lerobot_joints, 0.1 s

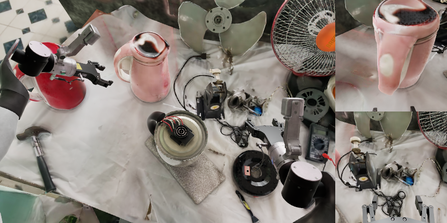R joints -7 18 -1 -125 26 61 -8, 463 -225 211, 80 13 -59, 15 -99 -2, 71. L joints -45 45 39 -58 -16 27 -59, 574 312 150, 40 -50 -77, -77 -64 1, 65. Camera 129 1 901, 42 8 -91, 18 -98 0
{"right_j1.pos": -7.2, "right_j2.pos": 17.7, "right_j3.pos": -0.6, "right_j4.pos": -124.9, "right_j5.pos": 25.6, "right_j6.pos": 61.0, "right_j7.pos": -7.5, "right_grip.pos": 100, "left_j1.pos": -45.4, "left_j2.pos": 45.3, "left_j3.pos": 39.3, "left_j4.pos": -57.6, "left_j5.pos": -15.8, "left_j6.pos": 27.1, "left_j7.pos": -59.0, "left_grip.pos": 92}

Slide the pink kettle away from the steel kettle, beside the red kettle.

{"right_j1.pos": -7.2, "right_j2.pos": 17.7, "right_j3.pos": -0.6, "right_j4.pos": -124.9, "right_j5.pos": 25.6, "right_j6.pos": 61.0, "right_j7.pos": -7.5, "right_grip.pos": 100, "left_j1.pos": -47.4, "left_j2.pos": 44.0, "left_j3.pos": 40.2, "left_j4.pos": -55.3, "left_j5.pos": -14.9, "left_j6.pos": 25.9, "left_j7.pos": -60.1, "left_grip.pos": 93}
